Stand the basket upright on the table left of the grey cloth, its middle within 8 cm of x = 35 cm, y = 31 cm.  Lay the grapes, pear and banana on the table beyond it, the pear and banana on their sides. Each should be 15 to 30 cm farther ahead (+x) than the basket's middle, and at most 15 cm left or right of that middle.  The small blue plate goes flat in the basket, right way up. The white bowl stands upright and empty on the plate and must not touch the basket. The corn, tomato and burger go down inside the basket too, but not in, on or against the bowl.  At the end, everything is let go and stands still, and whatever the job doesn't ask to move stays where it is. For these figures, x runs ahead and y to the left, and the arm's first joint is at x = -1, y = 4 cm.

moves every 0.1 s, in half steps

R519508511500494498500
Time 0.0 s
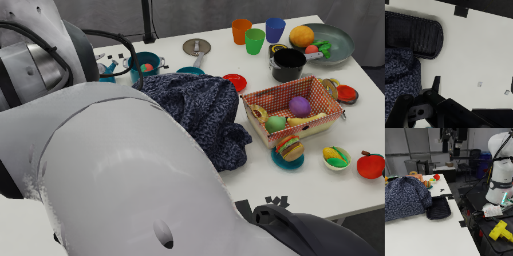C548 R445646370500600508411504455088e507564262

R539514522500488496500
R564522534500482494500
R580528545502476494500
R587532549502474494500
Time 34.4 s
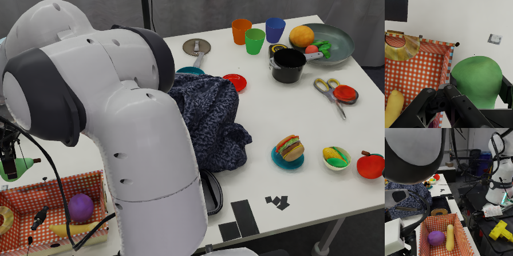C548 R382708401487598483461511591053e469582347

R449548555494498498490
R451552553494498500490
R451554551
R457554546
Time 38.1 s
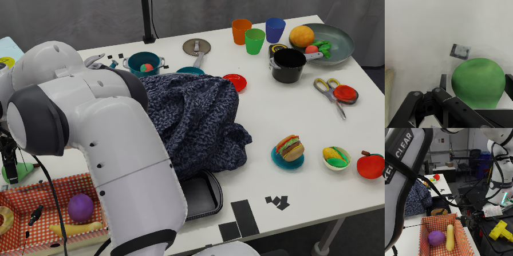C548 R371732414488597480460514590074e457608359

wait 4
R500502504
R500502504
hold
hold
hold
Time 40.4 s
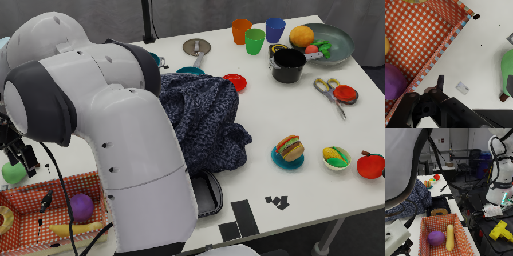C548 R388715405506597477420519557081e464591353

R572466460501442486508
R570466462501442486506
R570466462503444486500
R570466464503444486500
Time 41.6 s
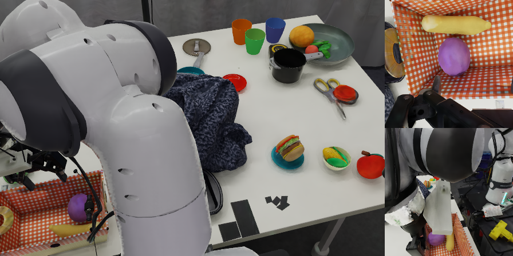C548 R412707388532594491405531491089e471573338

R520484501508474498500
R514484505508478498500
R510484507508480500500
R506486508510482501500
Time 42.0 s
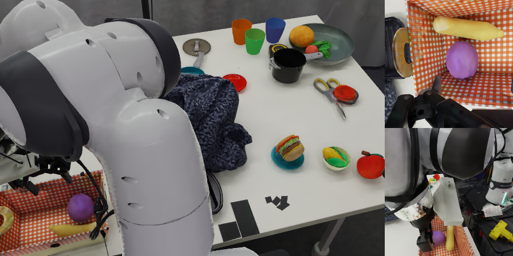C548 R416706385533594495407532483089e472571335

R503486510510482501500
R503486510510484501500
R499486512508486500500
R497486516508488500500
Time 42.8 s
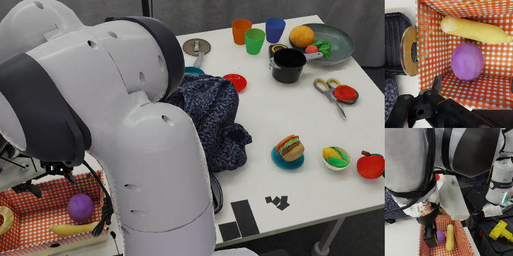C548 R418705385534594499409533477089e474569332

R489490517506496502500
R491494512
R494496508
R496500504
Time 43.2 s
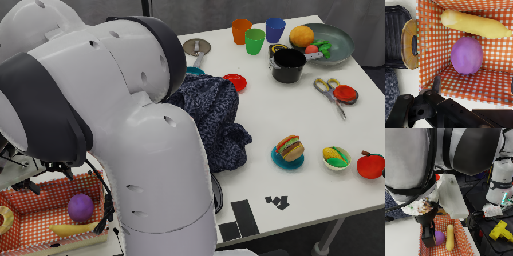C548 R417704386533594502409533476089e474569332

R496500502
hold
hold
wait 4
R504524498
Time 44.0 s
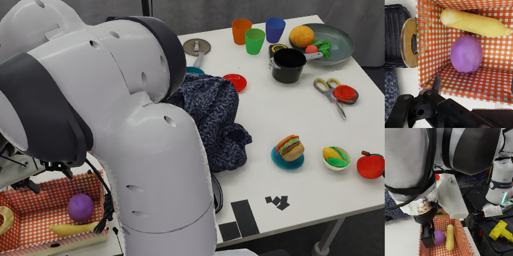C548 R417704386533594502409533476089e474569332

R510546499
R516568497
R520584497
R526588497
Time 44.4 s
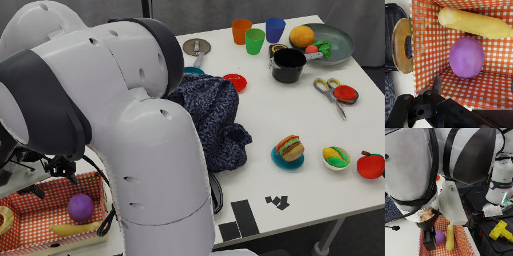C548 R418711386533594502409533476089e473571336

R526586497
R526580497
R522572497
R518556497
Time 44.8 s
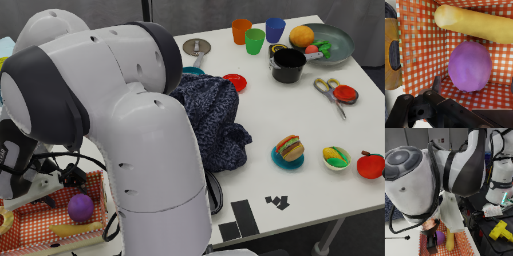C548 R422722387533594501408533476089e472575341

R514548497
R512540497
R512534497
R510532497
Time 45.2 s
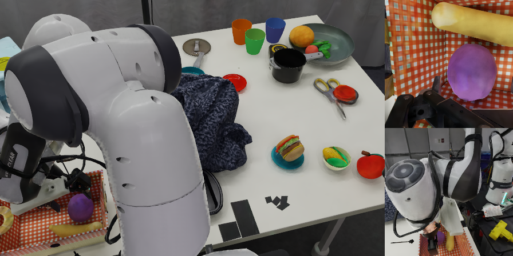C548 R424727387533594501408532476089e471578344

R508524496
R508524494
R508524496
R510526497
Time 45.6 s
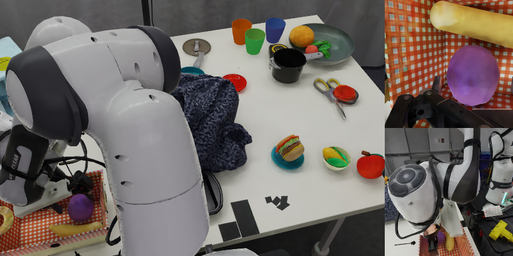C548 R424730387533594501408532476089e471579345

R510526497
R508520494
R506514494
R504510496
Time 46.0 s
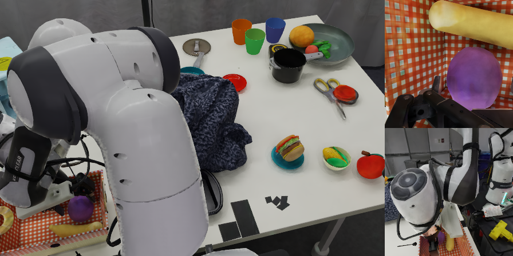C548 R425731387533594501408532476089e471580346

R504508496
R504508496502498498460
R504508496502498498460
R504506496500500498460
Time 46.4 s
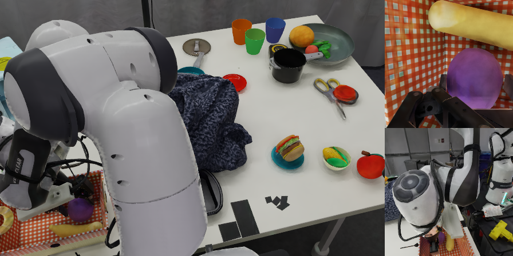C548 R425732387534594502409533476070e470580346

R502502498500500500460
R502500500500500500460
R502500500500500500460
R502500500500500500460
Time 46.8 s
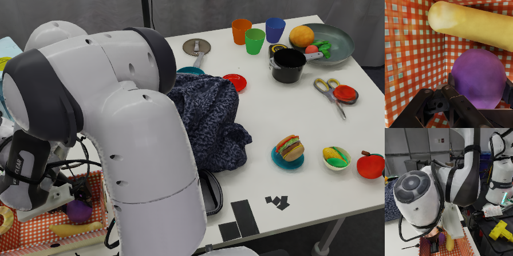C548 R425732386534594502409533476057e470580346

R502500500500500500460
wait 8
R494482498
R488462497
R480444497
R476426497
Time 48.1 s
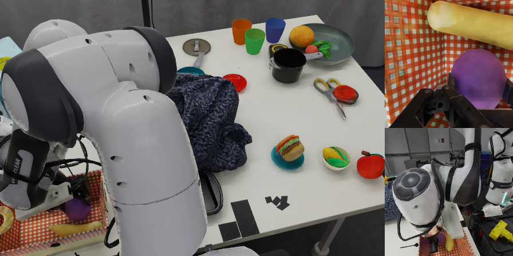C548 R424730387533594503408532476057e470579345

R476414493
R478410491
R482406491494498498490
R486406491494498498490
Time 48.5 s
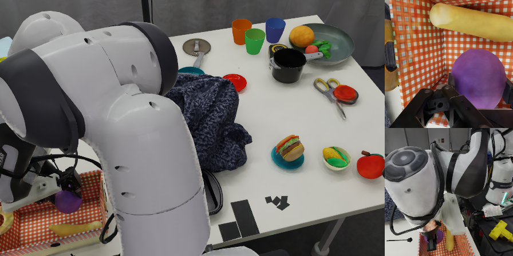C548 R420720387532595504408533478057e471574339

R492398498494498498490
R498392504492498498490
R504406528492496498490
R507424550492492498490
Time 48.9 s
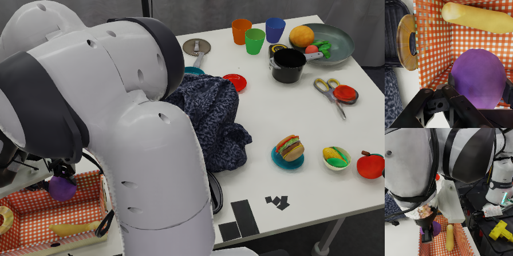C548 R420708390533594505409533477057e473570334

R508454569492490498490
R508478577490490499490
R507500583490490499490
R505514586490490497490
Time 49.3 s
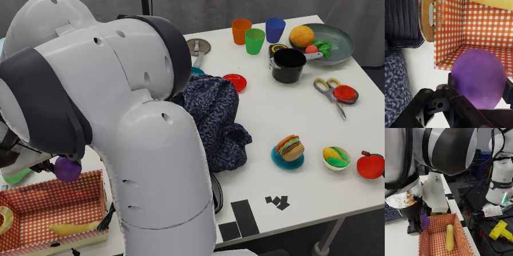C548 R422704401532594506409533474057e475571335

R503528590492490498490
R499534590492488498490
R499540590492488498490
R497542590492488498490
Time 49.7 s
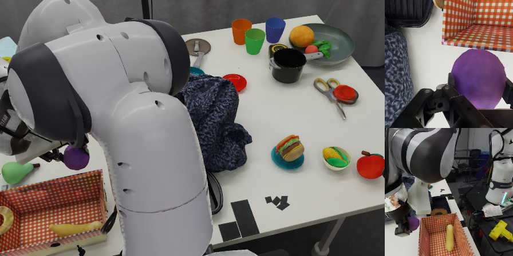C548 R424709413533594507411533470057e474576343

R497546590494488498490
R497550588494490500490
R495554586494490500490
R495556586494488500490
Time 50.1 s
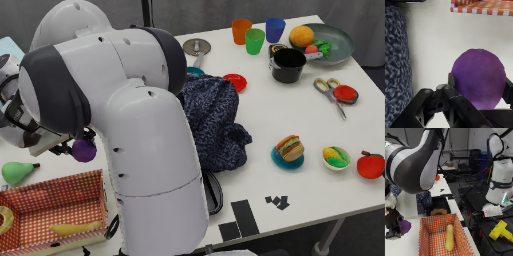C548 R425716424534594508412534467057e472584351

R494560580494488500490
R490558570494490502490
R489552557496492502490
R488548543496494502490
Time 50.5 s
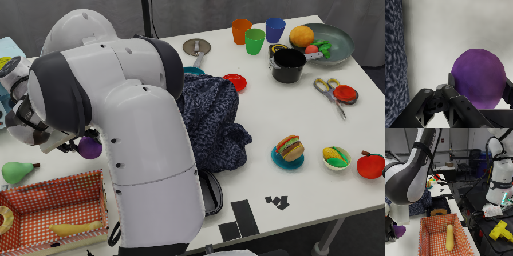C548 R426724432534594508413534464057e471592357

R486542531496494502490
R487534525496494502490
R487528521498494502490
R487522519
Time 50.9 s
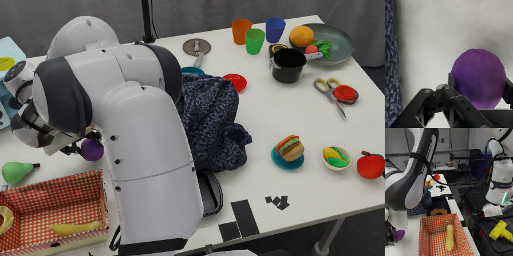C548 R426729434533594507413534464057e470596360

R489520515
R489518513
R489520513
R489518511
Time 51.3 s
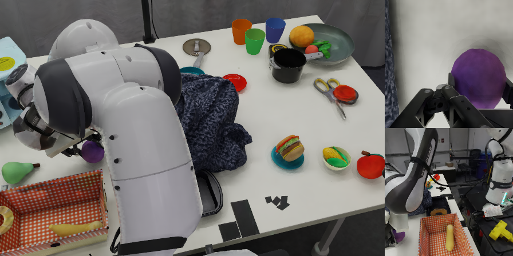C548 R426732435533594508413534463057e470598360

R489514511
R489508511
R489504511
R489504511
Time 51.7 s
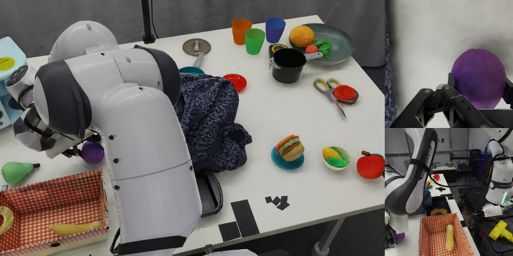C548 R426733435533594508413534463057e469598361

R491504510498498500522
R494506506498498500522
R498504502498498500522
R500502498498500500514
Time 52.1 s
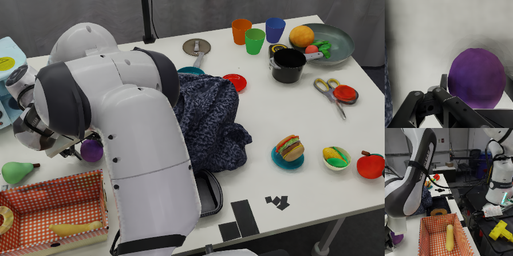C548 R424734436532594508414533462076e469600362

R502498498498500500505
R502494498
R502494496
R504494496
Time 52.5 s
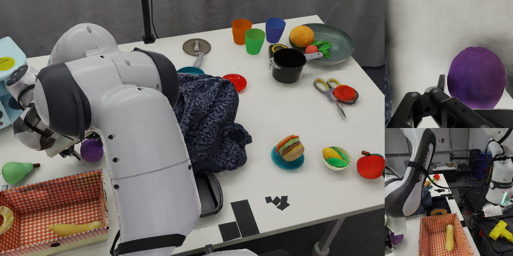C548 R424734437532594508414533461078e469600362

R504496494
R504496494
R504496494
R502496496
R502496496
R502496496
R502494496
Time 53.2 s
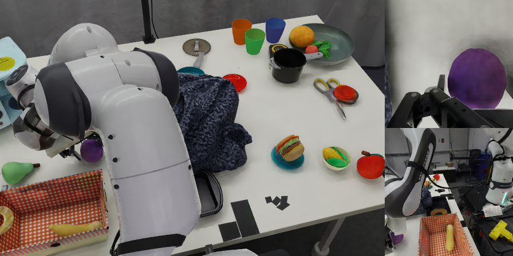C548 R425734436533594507414533462078e469600362

R502496498
R502496498
hold
hold
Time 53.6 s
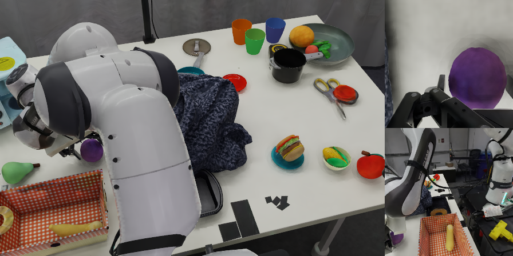C548 R425733437533594507414533462078e469600362

R502500496
R502500496
hold
hold
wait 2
